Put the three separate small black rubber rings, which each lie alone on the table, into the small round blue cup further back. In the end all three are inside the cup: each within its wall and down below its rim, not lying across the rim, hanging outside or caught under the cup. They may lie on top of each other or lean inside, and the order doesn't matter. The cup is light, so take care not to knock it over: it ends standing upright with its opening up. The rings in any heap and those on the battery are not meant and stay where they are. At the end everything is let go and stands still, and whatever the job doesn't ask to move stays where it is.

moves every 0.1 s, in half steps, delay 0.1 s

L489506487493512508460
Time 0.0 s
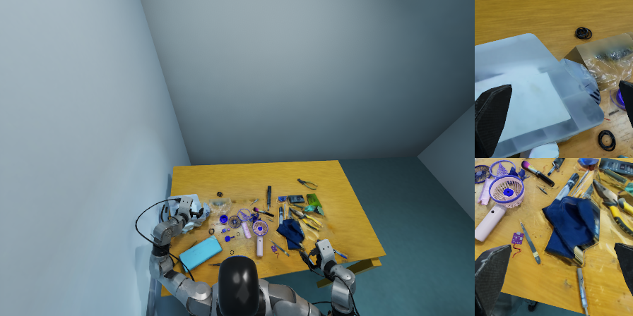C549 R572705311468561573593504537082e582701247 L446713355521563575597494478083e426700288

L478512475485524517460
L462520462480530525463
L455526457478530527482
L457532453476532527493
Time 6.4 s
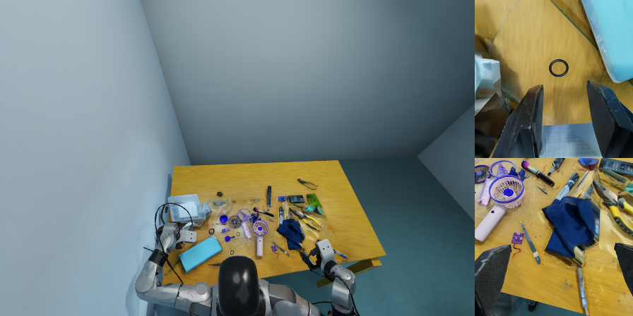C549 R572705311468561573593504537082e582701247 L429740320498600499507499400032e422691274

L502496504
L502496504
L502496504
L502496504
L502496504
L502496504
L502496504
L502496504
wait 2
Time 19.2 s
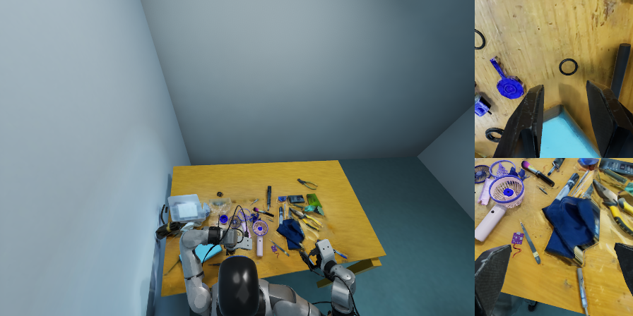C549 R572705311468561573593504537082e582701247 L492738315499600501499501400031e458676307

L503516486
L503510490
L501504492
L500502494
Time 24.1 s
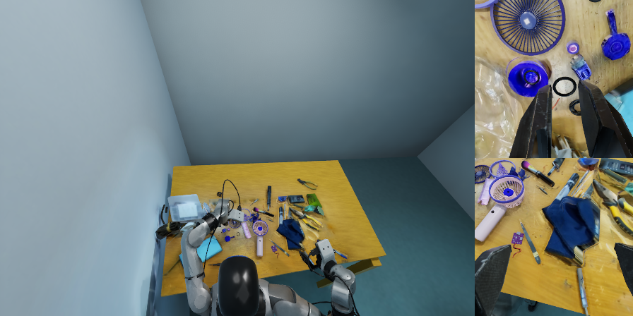C549 R572705311468561573593504537082e582701247 L482734346499600498491498400018e460678308

L486510533
L486506529
L488504523
L491502521
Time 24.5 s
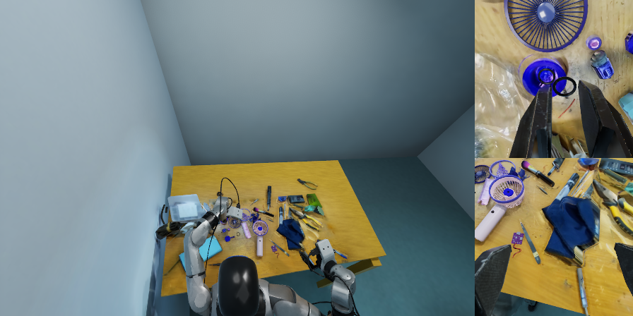C549 R572705311468561573593504537082e582701247 L481737350499600498490498401018e461681310

L491502519
L491500519504502502500
L489500519
L491498513
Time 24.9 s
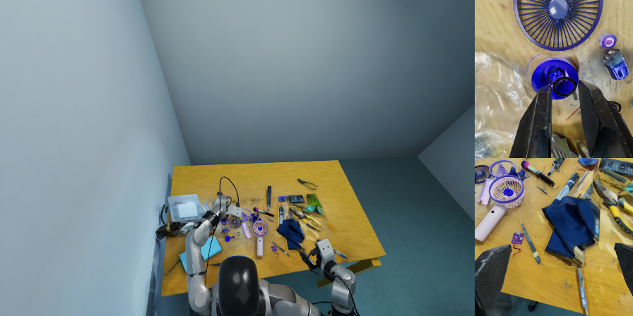C549 R572705311468561573593504537082e582701247 L480738352499600498489498401018e462683311

L493496510
L494494506
L494494506
L494492506
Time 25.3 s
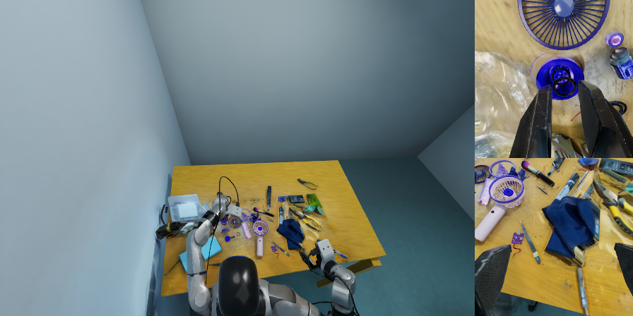C549 R572705311468561573593504537082e582701247 L480739353500600499488499401018e463684311

L494492506
L494494504
L494494504
L494494504
L494494506
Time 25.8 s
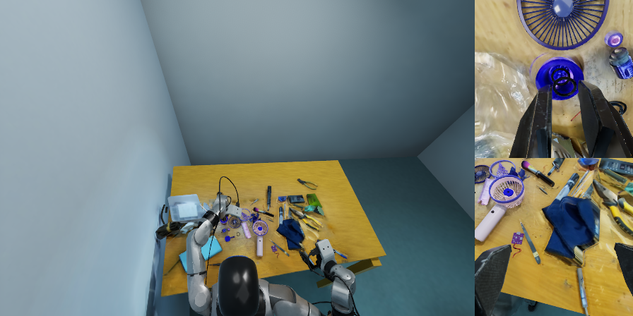C549 R572705311468561573593504537082e582701247 L480739353499600498488498401018e463684311

L494494506
L494492506
L496494504
L496494504
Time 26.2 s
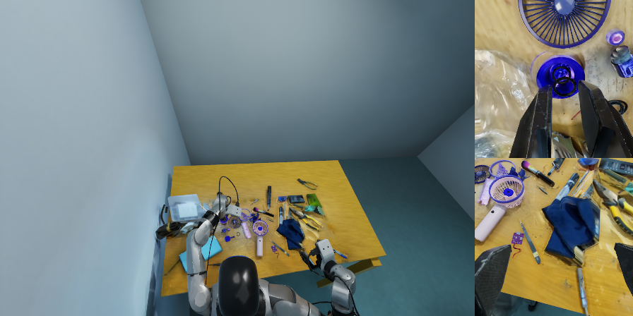C549 R572705311468561573593504537082e582701247 L480739353499600499489499401018e463684311

L496494504
L496494504
L496494504
L496494504
L496494504
L498494504
L498494502
L500496502
hold
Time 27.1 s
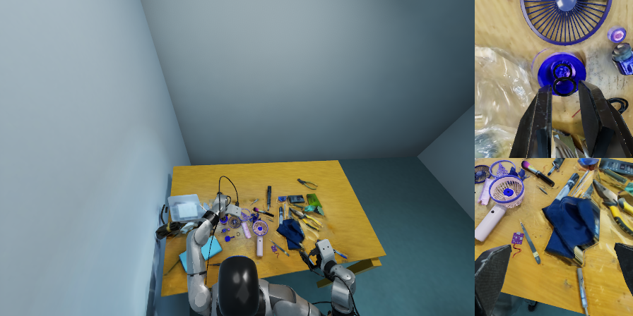C549 R572705311468561573593504537082e582701247 L479738353498600499489499401018e463684311

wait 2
L500502502
L500508502
L500512502
L500516500
L500514500
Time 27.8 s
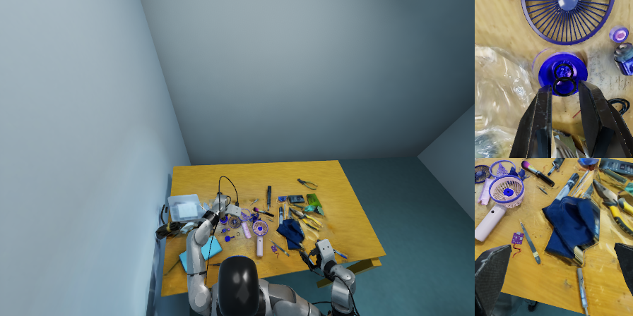C549 R572705311468561573593504537082e582701247 L479739354498600500489500401018e463684311

L502510500
L502508500498500500514
L502506498498500500508
L500504500
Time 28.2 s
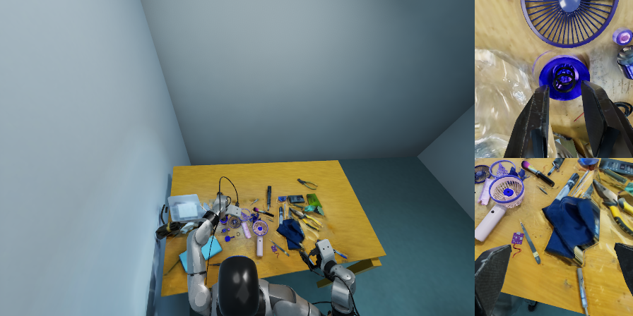C549 R572705311468561573593504537082e582701247 L479740354498600500489500401028e463685311

L498504498
L498504498
L500504498
L500504498
L505480492500502500500
L511458489500504500500
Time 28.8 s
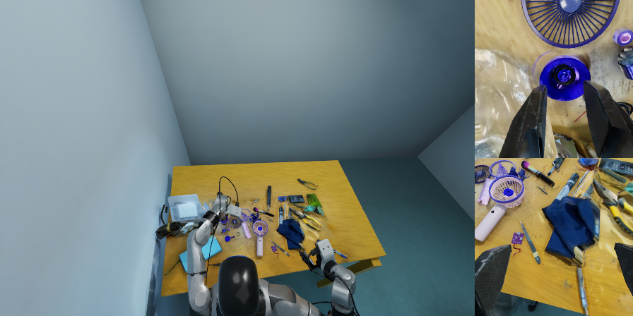C549 R572705311468561573593504537082e582701247 L479739354498600500488500401026e463683311

L530460468498506500505
L549478451498506498505
L554492447496504496500
L556498445496504498500
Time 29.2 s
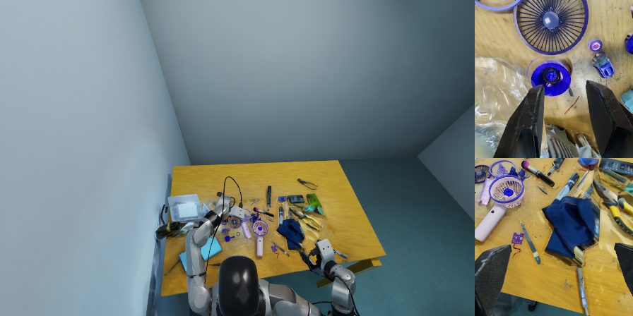C549 R572705311468561573593504537082e582701247 L486733348497600500484500401030e464678309

L555502447e519474489
L555504447498504498500e523476489
L539506458
L524520469496502498500
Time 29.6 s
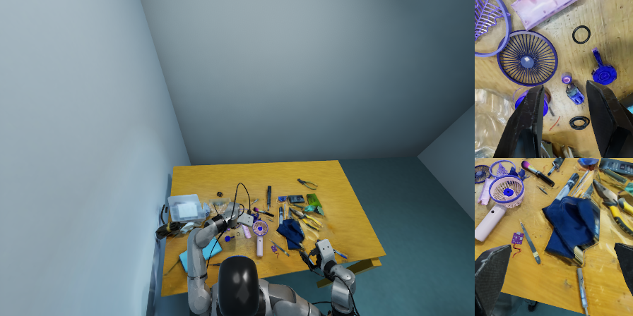C549 R572705311468561573593504537082e582701247 L494733340497600501482500402031e467674308

L521524479
L521526481
L517524485
L515520487
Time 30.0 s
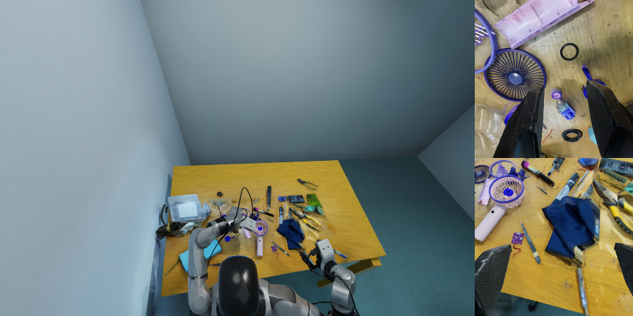C549 R572705311468561573593504537082e582701247 L496737337497600500482500402031e468675308

L513518487498502498500
L513518487
L513518487
L513518489
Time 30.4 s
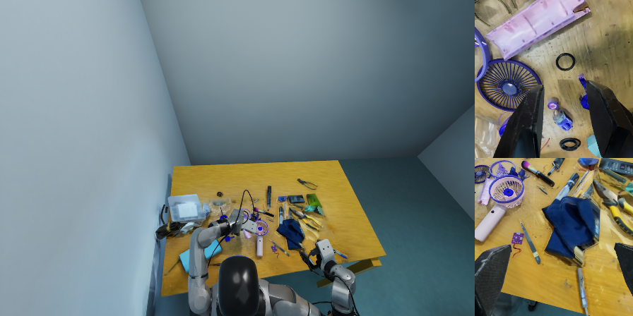C549 R572705311468561573593504537082e582701247 L498739336497600501481500402031e468676308

L511512491
L508506493
L507504492
L506504494
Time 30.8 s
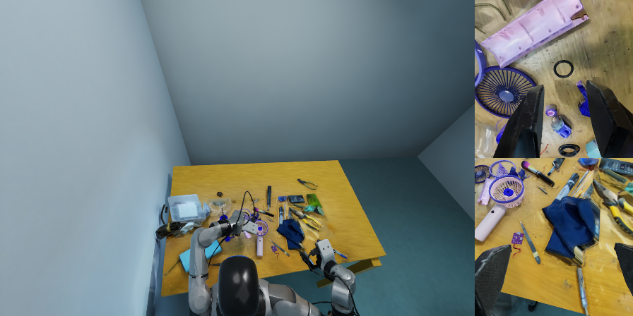C549 R572705311468561573593504537082e582701247 L498740336497600501481500402031e469676309

L506504494
L506504494
L504502494
L504502494
L506504494
L506502496
L504502496
L504502496
L504502494
L504502496
L504502496
L504502496
L504502496
L504502496
L504502496
L504502496
L504502496
L502502498
hold
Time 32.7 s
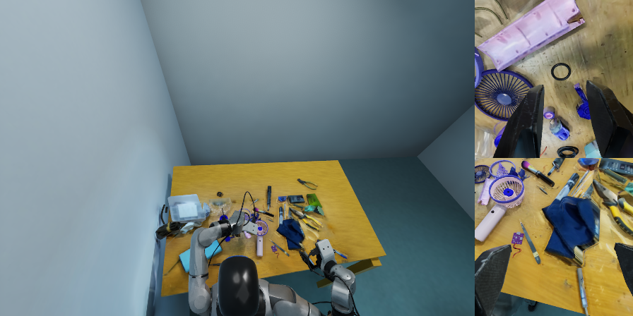C549 R572705311468561573593504537082e582701247 L499740335498600500481499402031e469677309

hold
L502508500
L500516500
L502514500
L502514498
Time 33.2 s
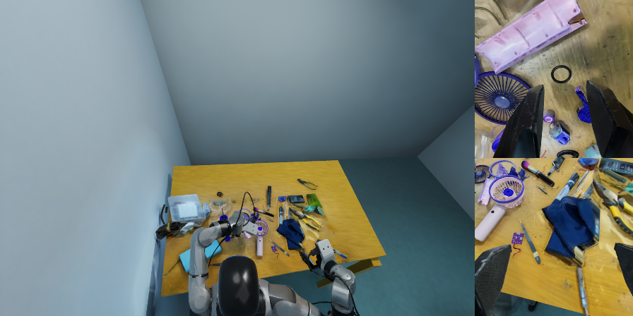C549 R572705311468561573593504537082e582701247 L498742335498600500481499402031e469678309

L502516498
L502512498
L502510498
L500510498
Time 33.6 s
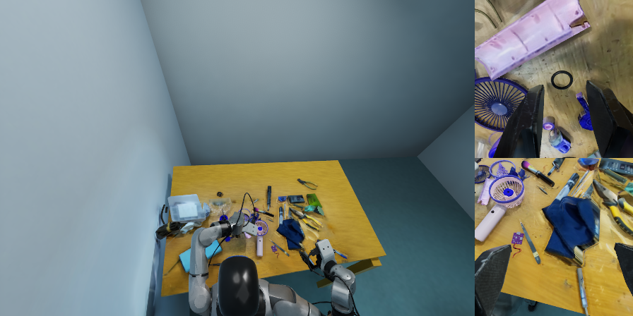C549 R572705311468561573593504537082e582701247 L499744335499600500481500402031e469679310

L500512498
L500514498
L500512498
L500510498
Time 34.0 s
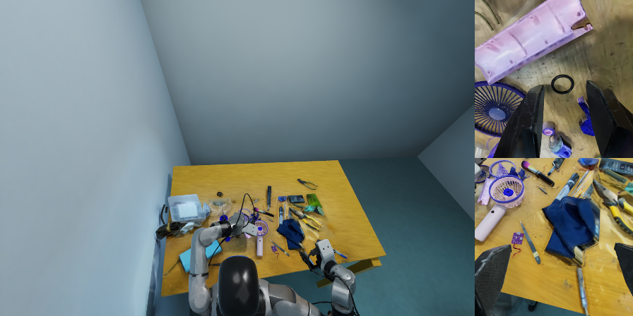C549 R572705311468561573593504537082e582701247 L499746335499600500481499402031e469680310

L500506498500502502481
L500506498500502502481
L500506498500502502489
L500506498500502502494
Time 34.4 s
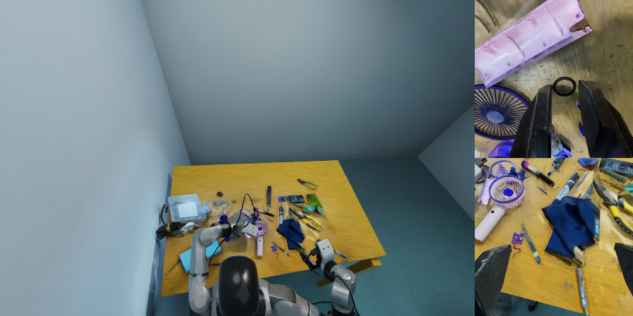C549 R572705311468561573593504537082e582701247 L499746335499600499481499402018e469680310

L500506498500502502494
L498506498500502500494
L498506498500502502504
L500506498
L498506498
L498506498
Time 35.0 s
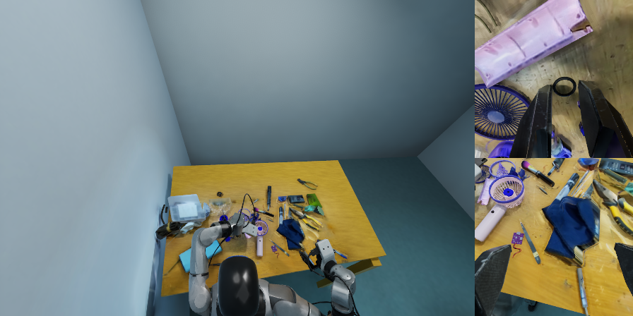C549 R572705311468561573593504537082e582701247 L499746335499600500481499402018e469680310

L498506498
L498506498
L498506498
L500506498
L498476498500498500500
L498448498500494500500
L479422515498490500500
L464416532498490500500
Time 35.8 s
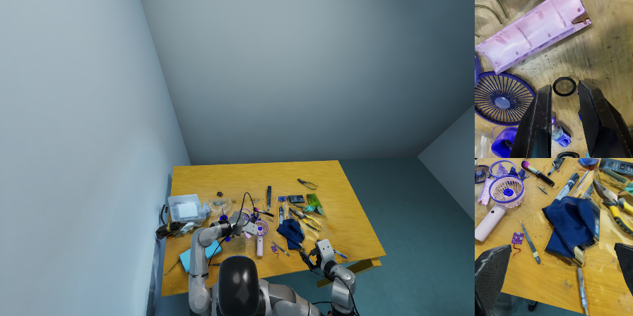C549 R572705311468561573593504537082e582701247 L498739335499600499484499401018e468677309

L446444553500492500500
L438476558502494502500
L440494556502494502500
L453496543
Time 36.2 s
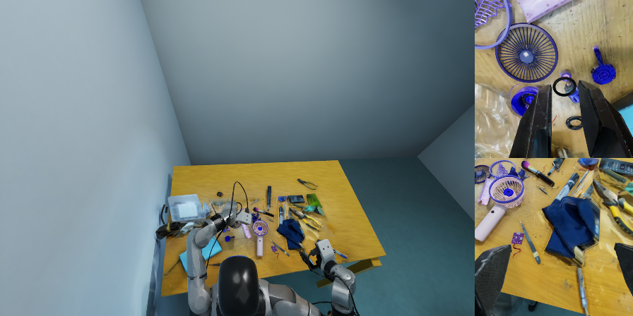C549 R572705311468561573593504537082e582701247 L489733344500600499489499401018e465675308

L464504536502496502500
L468512528
L470514526502496502500
L477510521
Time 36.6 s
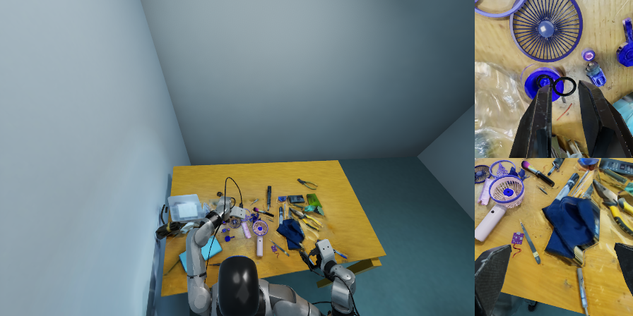C549 R572705311468561573593504537082e582701247 L484735349500600498491498400018e464679309

L479508519502496502500
L483508515
L485506513
L487504513
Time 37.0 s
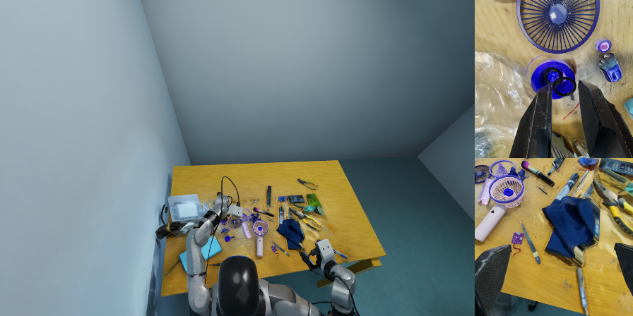C549 R572705311468561573593504537082e582701247 L481737352500600499492499400018e463681310

L487504511502498504500
L487504511
L490502507
L494500504
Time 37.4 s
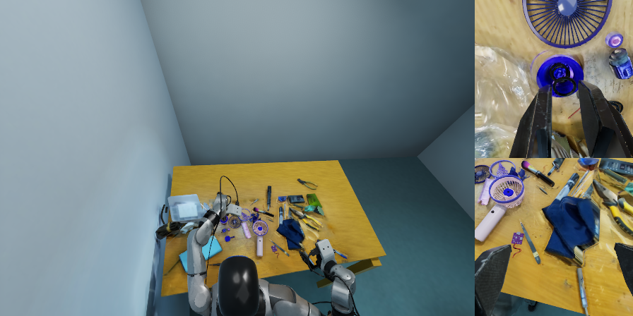C549 R572705311468561573593504537082e582701247 L480738353499600499493499400018e464683311

L496498502
L496498502
L496498502
L496498502
L496498502
L496498502
L496498502
L496498502
L496498502
L496498502
L496498502
hold
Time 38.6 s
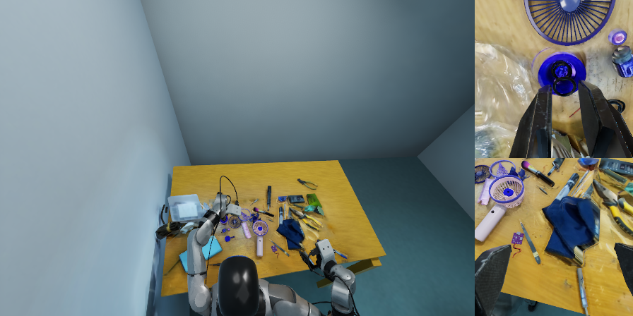C549 R572705311468561573593504537082e582701247 L479738353498600499493499400018e464683311

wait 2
L500502500
L500508502
L502512502
L500514502
L500510502
L500508500
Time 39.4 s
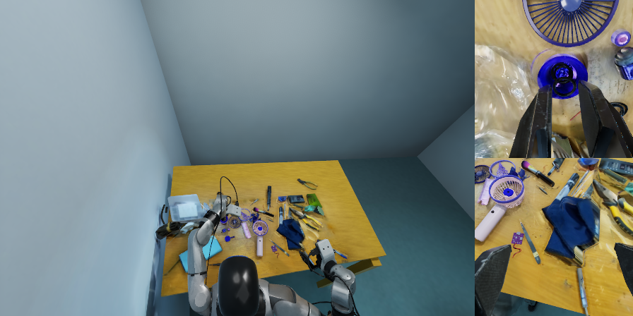C549 R572705311468561573593504537082e582701247 L479740353498600499493499400018e464684311

L500504500500500498514
L500504500500500500508
hold
hold
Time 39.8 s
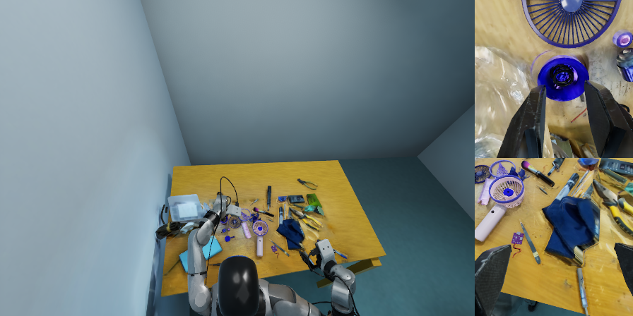C549 R572705311468561573593504537082e582701247 L479740353498600499493499400026e464684311

hold
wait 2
L498478498
L496454496
L489428485500500500519
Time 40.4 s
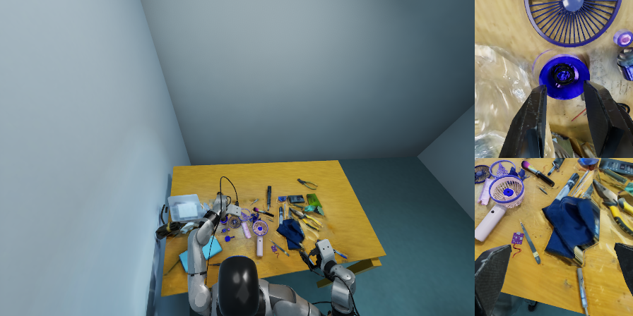C549 R572705311468561573593504537082e582701247 L479737354498600500493500400026e463682310

L481418479498500500519
L487446481498500500511
L497480488
L500498494
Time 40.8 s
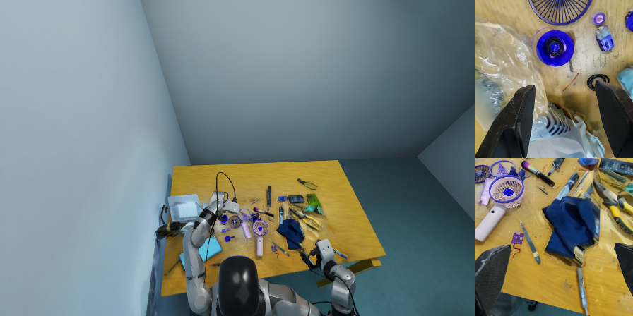C549 R572705311468561573593504537082e582701247 L477727351498600500493500400045e461676308

L500496498
L500496498
L500496498
L500496498
L500496500
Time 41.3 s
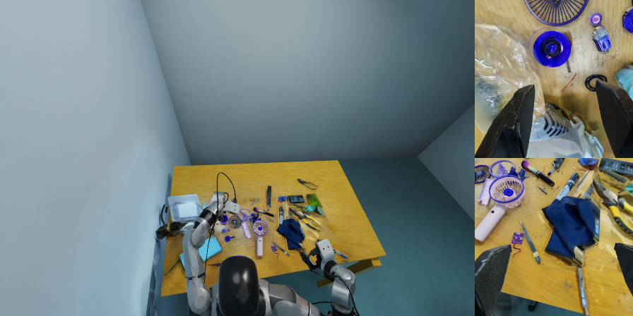C549 R572705311468561573593504537082e582701247 L477727351498600499493499400045e461676308

L500496500
L500496500
L500496500
L500496500
L500496500
L500496498
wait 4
